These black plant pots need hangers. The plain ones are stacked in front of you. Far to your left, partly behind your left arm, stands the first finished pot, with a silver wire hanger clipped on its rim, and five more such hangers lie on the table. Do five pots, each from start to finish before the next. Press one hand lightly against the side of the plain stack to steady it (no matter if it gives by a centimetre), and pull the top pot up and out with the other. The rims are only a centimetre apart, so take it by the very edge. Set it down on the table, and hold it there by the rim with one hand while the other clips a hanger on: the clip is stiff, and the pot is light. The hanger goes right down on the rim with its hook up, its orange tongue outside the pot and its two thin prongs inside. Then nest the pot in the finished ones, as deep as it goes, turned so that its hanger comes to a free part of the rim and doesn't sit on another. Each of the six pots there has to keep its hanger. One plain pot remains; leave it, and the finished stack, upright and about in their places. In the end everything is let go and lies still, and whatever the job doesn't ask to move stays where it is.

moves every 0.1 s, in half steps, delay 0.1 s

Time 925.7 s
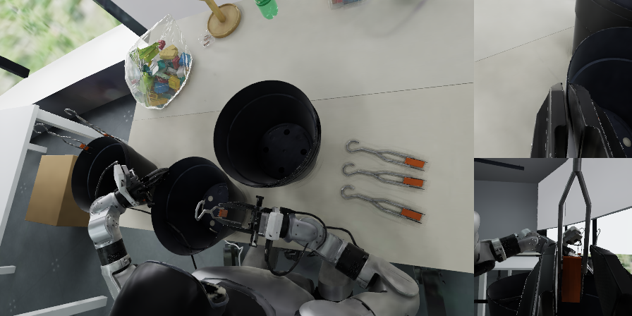C560 R428621262420444520525499597023e503652227 L380636292572539557567481429003e363628222

R494522499503500490490
R492524501
R498526502
R502526502
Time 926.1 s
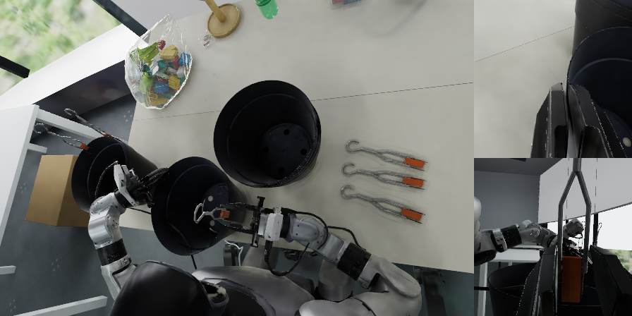C560 R427624261417448519525497597023e504652227 L380636292572539557567481429003e363628222

R504526501
R502528502
R499534504
R495542505
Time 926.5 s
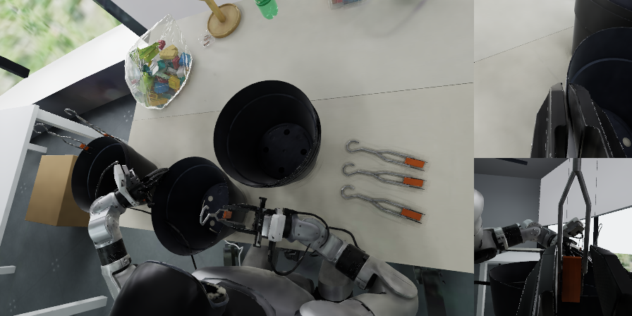C560 R427626261418445518525496597023e503653226 L381636292572539557567481428003e363628222

R495542505495500495490
R495536505495500495490
R496528503
R495532505495502495490
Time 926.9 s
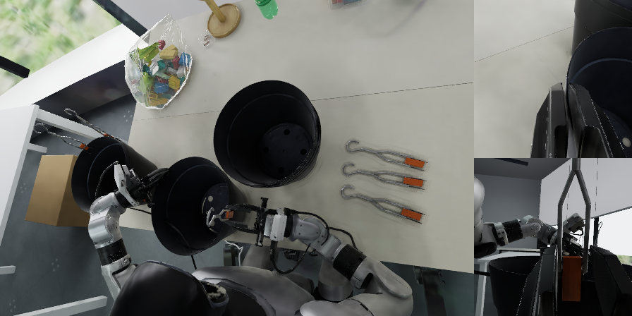C560 R427629261419444518525495597023e501654225 L381637292572539557567481428003e363628222

R493536505493502493490
R491542505493500491490
R489540506492500489490
R491538505490500489490
